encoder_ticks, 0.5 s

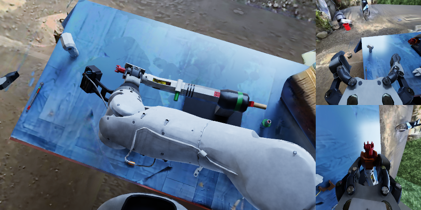R joints 21 -97 -30 -80 -18 27 53, 531 116 175, 74 15 -65, 66 -28 69, 44. L joints -4 17 15 -114 8 -6 5, 458 443 280, 94 -24 -24, -25 -97 -1, 119. Camera 232 -15 857, 30 5 -95, 17 -98 0
2292,944,1701,1138,1841,2352,2653,44,2007,2238,2220,748,2145,1978,2109,119

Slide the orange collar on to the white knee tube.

2295,965,1693,1111,1836,2360,2648,0,2007,2238,2220,748,2145,1978,2109,120
